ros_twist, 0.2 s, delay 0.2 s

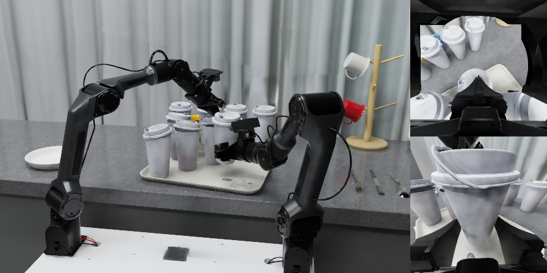R 301 -90 101, 77 62 -15, 63 -77 2, 67. L 406 -37 179, 54 -45 -71, -63 -78 1, 0. Camera -910 -228 513, 94 16 -30, 17 -99 0

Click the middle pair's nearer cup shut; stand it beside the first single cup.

right_twist: {linear: {x: 0.175, y: -0.173, z: 0.013}, angular: {x: -0.04, y: -0.01, z: -0.10}}
right_gripper: {position: 0.063}
left_twist: {linear: {x: -0.001, y: 0.001, z: 0.000}, angular: {x: 0.02, y: 0.00, z: 0.01}}
left_gripper: {position: 0.000}
